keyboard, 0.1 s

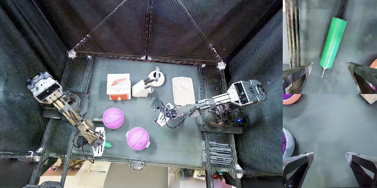R 118 959 245, -45 89 11, 55 18 81, 61. L -206 974 88, -1 100 0, -2 0 100, 61. Camera 1042, 2 92 39, 100 -2 0

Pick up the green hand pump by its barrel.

L> f2 e1
